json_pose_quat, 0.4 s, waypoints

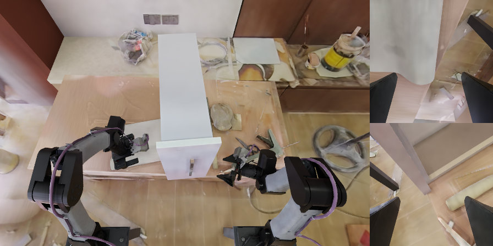R 274 -177 120, 35 89 -30, 89 -42 -20, 87. L 323 271 103, 0 -21 -98, -96 -27 5, 87. Camera 63 0 977, 45 -1 -89, 0 -100 1
{"right": {"position": [0.274, -0.177, 0.120], "rotation": [0.383, -0.709, -0.381, -0.453], "gripper": 0.087}, "left": {"position": [0.323, 0.271, 0.103], "rotation": [0.082, 0.794, -0.599, 0.063], "gripper": 0.087}}

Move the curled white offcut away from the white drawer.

{"right": {"position": [0.269, -0.161, 0.122], "rotation": [0.406, -0.634, -0.441, -0.488]}, "left": {"position": [0.337, 0.263, 0.101], "rotation": [0.079, 0.770, -0.628, 0.081]}}
